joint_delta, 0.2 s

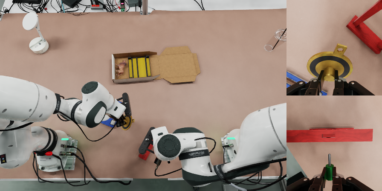R joints 37 -1 61 -142 2 141 35, -62 -68 150, 0 -1 -100, 87 -48 0, 16. L joints -78 -3 1 -160 -56 163 55, 102 135 98, -21 -27 -94, -95 -17 26, 24. Camera -91 14 1037, 34 1 -94, 0 -100 -1

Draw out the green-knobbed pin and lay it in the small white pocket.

R500500500500500500500485 L567459501471721480222476
